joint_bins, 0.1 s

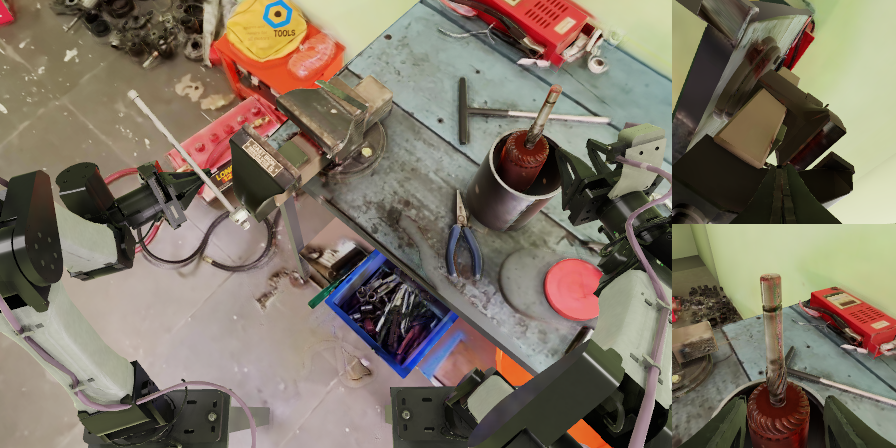R joints -48 76 39 8 -61 -24, 327 -370 242, 93 28 -22, 28 -96 -1, 40. L joints 16 118 34 57 68 -100, 380 180 88, 58 -79 -17, 55 23 80, 0. Camera 9 -47 816, 36 1 -93, -1 -100 -1

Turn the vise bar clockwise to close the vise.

126 130 130 126 131 129 113 125 116 124 116 124 131 0
